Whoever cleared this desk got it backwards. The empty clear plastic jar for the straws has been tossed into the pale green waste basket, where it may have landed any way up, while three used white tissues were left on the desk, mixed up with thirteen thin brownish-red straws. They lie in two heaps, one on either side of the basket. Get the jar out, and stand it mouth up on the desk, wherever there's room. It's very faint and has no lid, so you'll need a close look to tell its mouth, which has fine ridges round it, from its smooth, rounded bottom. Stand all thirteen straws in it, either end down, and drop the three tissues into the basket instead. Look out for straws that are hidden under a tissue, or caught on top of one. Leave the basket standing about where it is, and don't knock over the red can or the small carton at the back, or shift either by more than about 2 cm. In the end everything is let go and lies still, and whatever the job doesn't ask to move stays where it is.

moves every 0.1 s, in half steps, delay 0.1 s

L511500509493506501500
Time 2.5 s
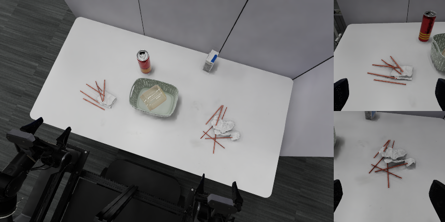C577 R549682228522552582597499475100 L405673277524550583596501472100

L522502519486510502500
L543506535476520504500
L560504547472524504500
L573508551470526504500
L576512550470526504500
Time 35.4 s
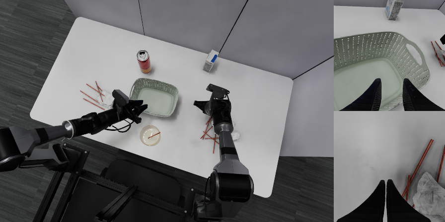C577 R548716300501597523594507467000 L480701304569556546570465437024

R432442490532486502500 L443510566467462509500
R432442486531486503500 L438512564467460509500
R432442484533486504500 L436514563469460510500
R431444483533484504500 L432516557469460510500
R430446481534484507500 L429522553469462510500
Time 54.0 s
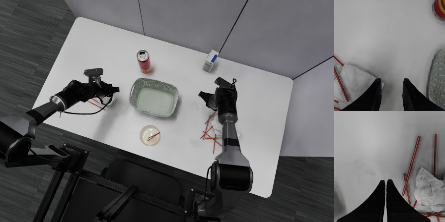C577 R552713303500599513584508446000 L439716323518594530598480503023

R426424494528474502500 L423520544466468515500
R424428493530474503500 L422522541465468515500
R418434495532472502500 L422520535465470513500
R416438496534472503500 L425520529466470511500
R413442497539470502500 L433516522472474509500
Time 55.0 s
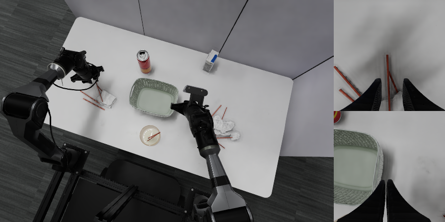C577 R523695300488587548596522484000 L415725335500600499592501540023

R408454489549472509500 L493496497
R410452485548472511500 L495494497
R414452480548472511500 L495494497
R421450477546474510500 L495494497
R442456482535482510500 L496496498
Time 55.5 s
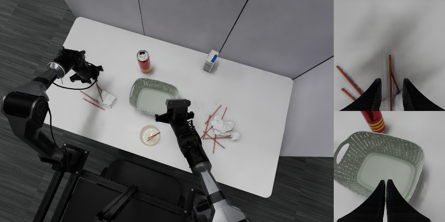C577 R504690296471568568595528513000 L414725335499600497591502541023

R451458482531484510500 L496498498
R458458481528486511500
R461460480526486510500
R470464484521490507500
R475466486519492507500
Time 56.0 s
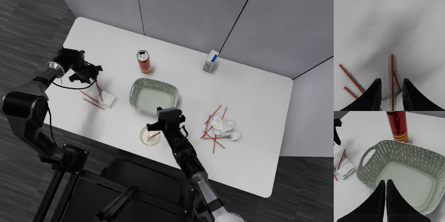C577 R495687292461554575592529527000 L414724335499600496591502541023

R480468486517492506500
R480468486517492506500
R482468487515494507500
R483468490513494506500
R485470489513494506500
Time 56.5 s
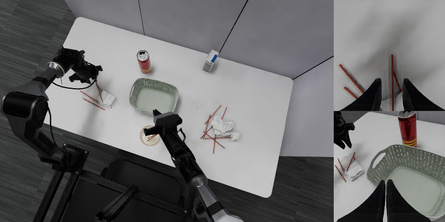C577 R491685290456548576590529533000 L414724335499600496591502541023

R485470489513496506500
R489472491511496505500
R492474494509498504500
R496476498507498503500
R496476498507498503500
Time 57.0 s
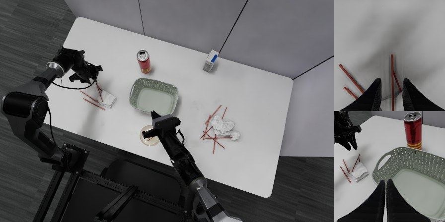C577 R489684288454544577588529537000 L414724335499600496591502541023

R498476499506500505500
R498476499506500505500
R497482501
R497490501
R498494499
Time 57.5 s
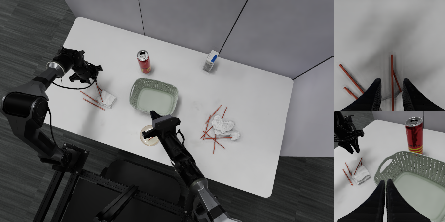C577 R489682288453541578588529538000 L414724335499600496591502541023

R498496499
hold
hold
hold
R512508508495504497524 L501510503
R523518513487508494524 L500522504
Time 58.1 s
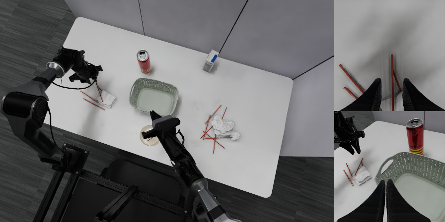C577 R489681288452541578588530538000 L414724335499600496591502541023

R546534519477514492517 L499542506
R564546523468520488500 L497556507502498501500
R577556524462524487500 L497558505
R581562520460524486500 L498556504
R585562517458526487500 L499546502
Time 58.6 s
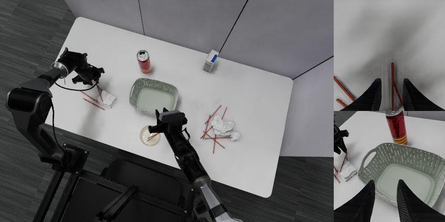C577 R497685291461552576592531526024 L413731335499600495591503541023

R585562515457526489500 L499538502
R585558515457526489500 L498528499
R585556513457526489500 L499520497
R585554511458528491500 L499514497500498500491
R587552512457528493500 L499510497500498500491
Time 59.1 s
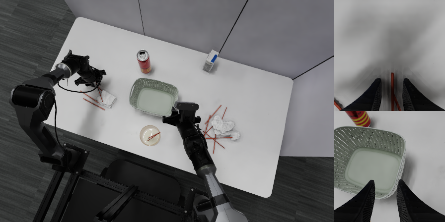C577 R514695295480574564596528499024 L413738336499600496591503542022

R590550511457528493500 L499510497500498500488
R590550511456528495500 L498512495500498500493
R590550511457530498500 L498510495500498500495
R588548510457530498500 L496510494
R588548510459530499500 L497510492497498501494
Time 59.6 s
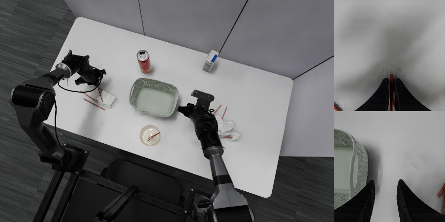C577 R532703299493589546594521474024 L414738337499600497591502542005

R586548509461530499500 L497510492
R587550507461530499500 L497510492
R588552505462528500500 L497510492
R589552503462528500500 L499498493
R588554501464528501500 L499486493
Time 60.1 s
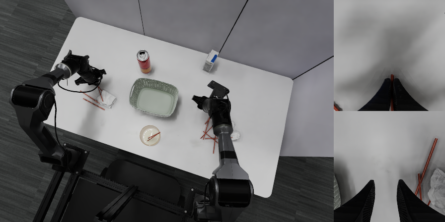C577 R546711303498596528587515453024 L413738337499600497590502543002

R583552497466526502500 L513466491500508500498
R580552493466524502500 L528446491507516499498
R570546491471520502500 L548432487512526499499
R561540486472518503500 L566426486517534497498
R545532483478514501500 L575430482520540496499
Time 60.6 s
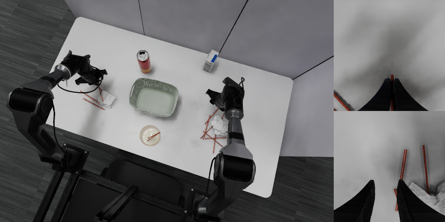C577 R562721306499600509577506436024 L418732335500600500593500537002

R534524483482510501500 L574434477520542496498
R523516484487506500500 L575436475522542495499
R516512485489504499500 L575436475523542493499
R513508486492502498500 L573434474525544494498
R511508485492502498500 L572434472526544492498
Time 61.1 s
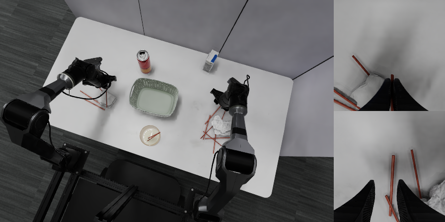C577 R566723305499600504574503432024 L432722329505599509599494512002

R511508485492502498500 L572434469526544492499
R511508485492502498500 L569436466526542492498
R509508489494502499500 L569436461527542490499
R506506492 L566436458527542490499
R503502497 L563436454527544490499
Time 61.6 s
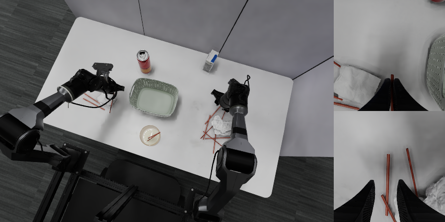C577 R567724304499600501573501432024 L444714322513597518599490486002

L560436451527544490499
L559436448527544488499
L557436447528544487498
L560438446529544485498
L564440448531544481499
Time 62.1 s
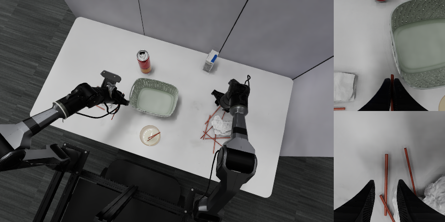C577 R567724304499600500573501432024 L457703310527592527588487455002

L567442450532542479499
L570444449532542478499
L574446450532540473499
L577446452531538470499
L580446455530536468499
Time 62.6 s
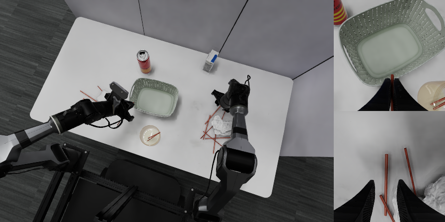C577 R567724304499600500573501432024 L470697299546583532571487431002

L581446454531534466498
L583446454528532462499
L584446453527530460499
L583444454527528460499
L580450455523524460499
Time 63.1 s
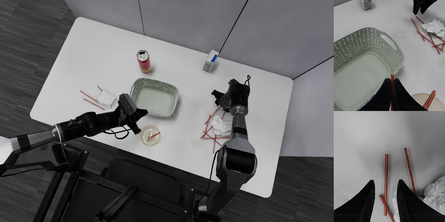C577 R567724304499600500573501432024 L486690290569565532551487415002

L558464470516516470499
L549466470513514471499
L546468468513514473499
L546468468513514473499
L535470477510510478499
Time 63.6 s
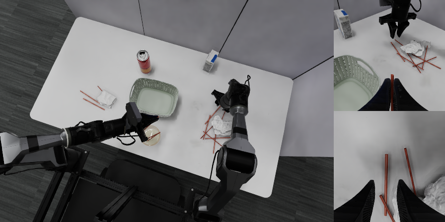C577 R567724304499600500573501432024 L496686284582549530540487409002

L529472480508508482499
L525474479509508484499
L523476480509508484499
L520476481508506484499
L518476484507506485499
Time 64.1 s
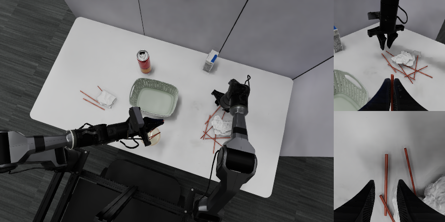C577 R567724304499600500573501432024 L501684280588539527534488407002

L516476483506506487499
L516476483504506486499
L514478484506506487499
L512480488504504491499
L509482491503502493499
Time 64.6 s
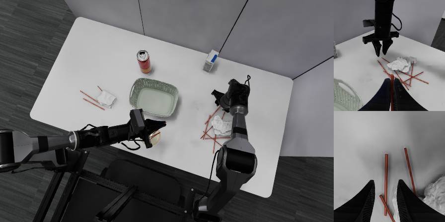C577 R567724304499600500573501432024 L503682278591533526531487406002

L506484492503502495499
L507484494503502495499
L506484496503502495499
L503486497
L503488497
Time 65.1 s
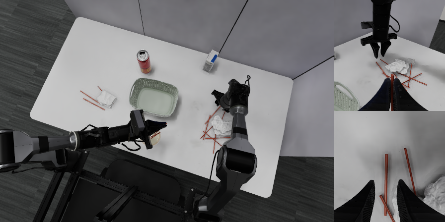C577 R567724304499600500573501432024 L504681277592531525530487405002

L503490497
L503492499
L502492501
L502494501
L500496500
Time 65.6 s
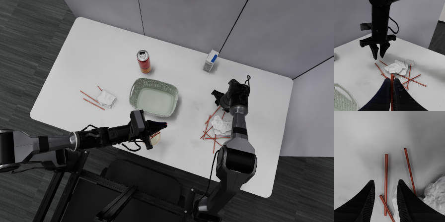C577 R567724304499600500573501432024 L504681277592530525530487405002

L499496502
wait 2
R500510500497500501500 L498512499
R499522502 L497526497
R499540502495502502500 L490554493
R499552502495504502500 L484586488
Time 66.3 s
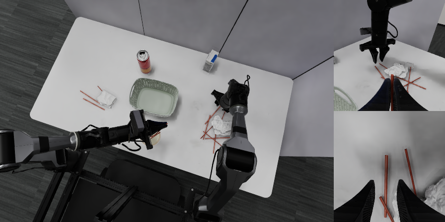C577 R567726304499600499573500432024 L505680277593528525529487405002

R499554502 L476600485499502506499
R500548504500504500500 L471598482
R501540503 L465588481
R499536497 L461582480
R499528497 L462568482499502502499
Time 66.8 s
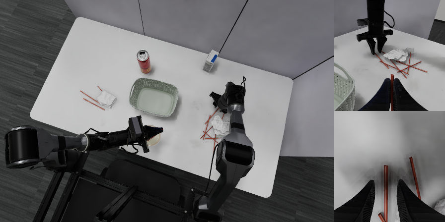C577 R567735304498600497572499431024 L500697273593529523528488405002

R499522497 L465558486
R499514497498502499491 L471542491
R500512496498502499491 L477532494
R500512496498500499488 L484524497498500504522
R498512495497500501493 L488520497498500504522
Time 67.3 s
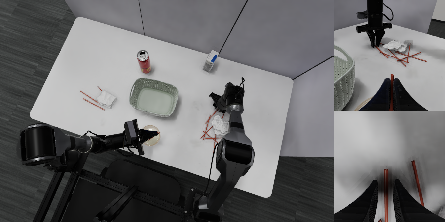C577 R567737304498600497571499430014 L495704271593528523527488405005

R498512495497500501495 L490518498498500504516
R499512493 L490516498
R499512493497500501495 L490516498
R499512493 L490518498497500505500
R499512493 L492514498
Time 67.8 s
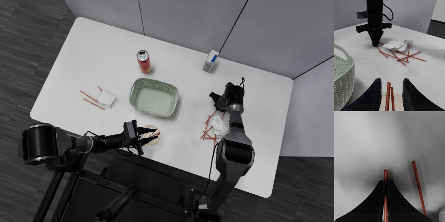C577 R567737304498600497571499430002 L494705271593528523527488405023

R499512493 L496510500
R499502493 L498504499
R498490495
R487468499503496499499
R477448503507492499499
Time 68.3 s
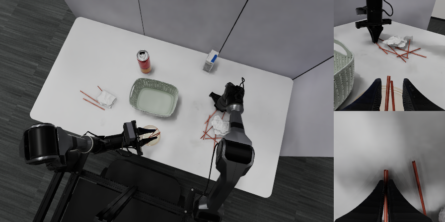C577 R567737304498600497571499430002 L493706271593529523527488404023

R462434507512488497499
R456424515517484497499
R454428518519484498499
R468444516514488498499
R474452514514490498499
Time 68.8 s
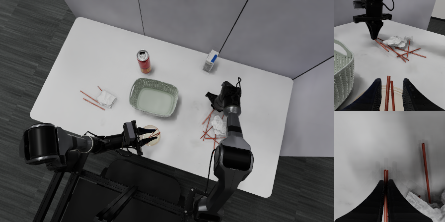C577 R562731304499600500575501434002 L493706271593529523527488404023

R476454513514490498499
R474454514514490498499
R475456515514490498499
R477458516514490498499
R480458515514492498499
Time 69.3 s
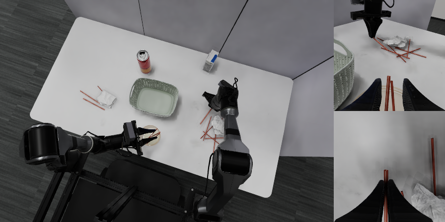C577 R558727304499600505578503437002 L493706271593529523527488404023

R480458515514492498499
R481458513514492498499
R483462512512492499499
R488466512510494498499
R492470512507496499499
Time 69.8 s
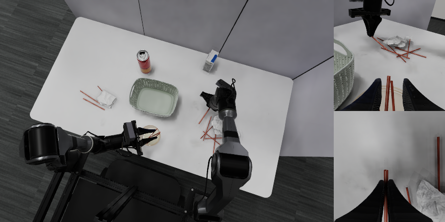C577 R556725305500600508580505440002 L493706271593529523527488404023

R492470512507496499499
R492470512507496499499
R492470512507496499499
R495472511507496499499
R497478507505498498499
R498488504
hold
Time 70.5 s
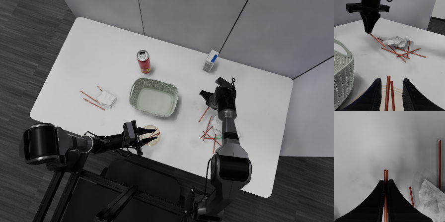C577 R555721306500599512581507441002 L493706271593529523527488404023

hold
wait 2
R496496500502498501499 L494486499
R487488500504496500499 L487474499
R474476499509492500499 L473460510494494504500
R462470496512488499499 L461452522488488508500
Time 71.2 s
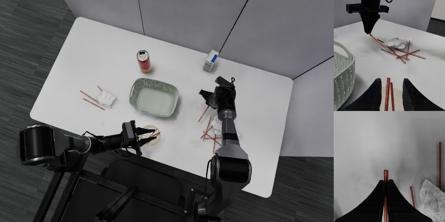C577 R554720307501599513581507442002 L493705271593529523527488404023

R449462496518484499499 L458472544479478512500
R442456497521480498499 L459492560472472518500
R436452495522478499499 L463510571467468518500
R435450492524476500499 L467512575465464515500
R435450488524476500499 L468508573465464513500
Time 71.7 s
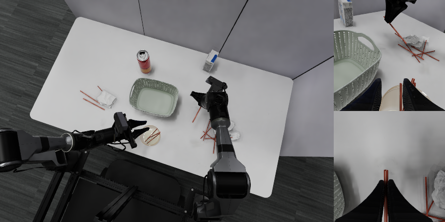C577 R544710306499597523587512452002 L485701279586540531541479412023

R435450488526476501499 L467506571466464511500
R432452484526476501499 L461504570467464509500
R431454483528476502499 L456504566467464509500
R429458483528476502499 L454502562469462510500
R427458482530476503499 L453504560471464511500
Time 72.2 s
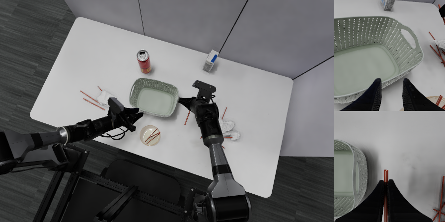C577 R530698302494591541594519472002 L475704295571556542567463436023

R424462483531474503499 L448506560471464511500
R424464483533472504499 L444506560470460508500
R423468484535472505499 L441506556472460509500
R421470485537472506499 L438508553473462510500
R419472485538472509499 L436508552473462510500
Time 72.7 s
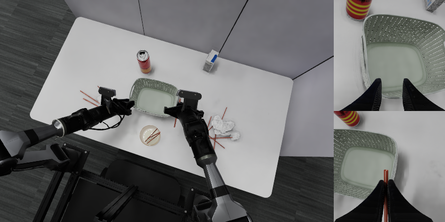C577 R516690298484582555597525492002 L465707306556569546583458463023

R417474484540472509499 L434510549473462510500
R415476483541472510499 L433512546472462509500
R414478482542472513499 L431518541469462510500
R419478480542474515499 L428522537469462510500
R423480480540476514499 L427524535469460510500
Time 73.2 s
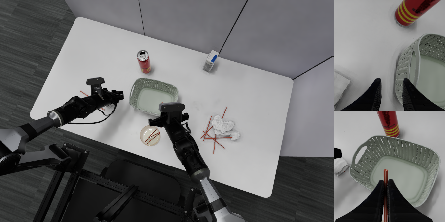C577 R497685293465562570593529521002 L449710317536581546592461497023

R439480480535480514499 L427524530469460510500
R449482481530484512499 L425524529469460510500
R465484484522488510499 L420524525469462510500
R475488488516492508499 L419524522469462510500
R487492494511496505499 L419524518467462509500
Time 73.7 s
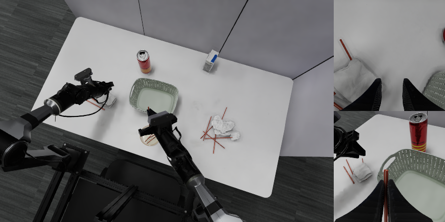C577 R486682289452545575587529539002 L434715323519591536589469532023

R493496497507498503499 L419524513467460509500
L419522509468460507500
L419520504468462507500
L419520500466462506500
L422518497469464505500
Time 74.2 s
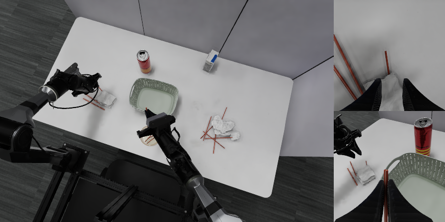C577 R484681289450542576586529541002 L417720326506598521577482561023

L445510495477474503500
L453508492479478502500
L460506491481480502500
L460506491481480502500
L469504490484486501500
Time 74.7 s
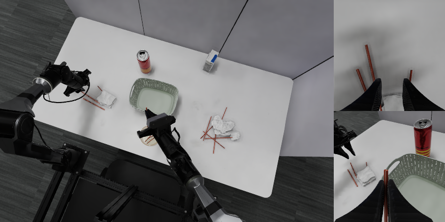C577 R484681289450541576586529541002 L406723326502600509564492576023

L476502491487488500500
L479500493488490501500
L480500491488490501500
L482500492488490501500
L484500492489492499500
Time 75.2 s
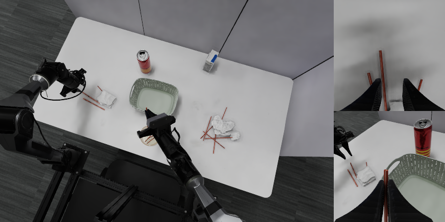C577 R484681289450541576586529541002 L401723325501600503558497582023

L485500493489492499500
L484500492489492499500
L490498493491496500500
L494498493493498501500
L498498495
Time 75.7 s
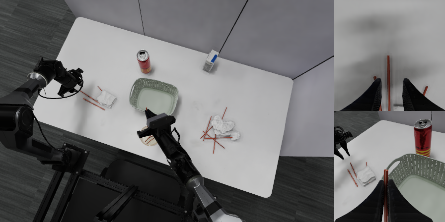C577 R484681289450541576586529541002 L398724324501600499553501585023

L500498496
L500498496
L500496496
L500498496
hold
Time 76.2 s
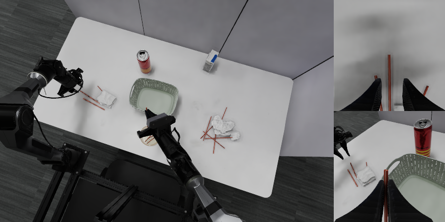C577 R484681289450541576586529541002 L398724324501600497553502585023

hold
hold
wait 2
R499514497 L500512500
R496528494 L500522500500498500500
R492552488500498500499 L499542497
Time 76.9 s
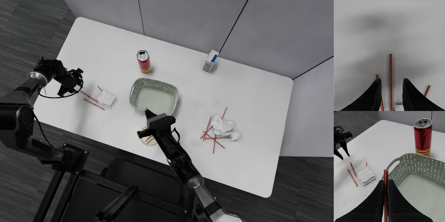C577 R484682288450541576586529541002 L398724323500600495553504585023

R491572482500496500499 L498558495
R491580476500494500499 L499560497503498499500
R491580472500494500499 L500556500
R494574466502494501499 L500546500
R497568463501494503499 L500538500
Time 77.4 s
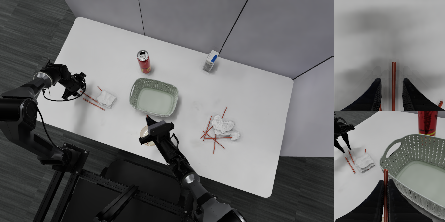C577 R483696283448542575585529543002 L397734322500600494552505585023

R500554467501494503499 L500528500
R501544470 L500520500
R499530478 L501512498503498499492
R499520482 L501510498503498499492
R500510491501498503523 L502510496501498498488
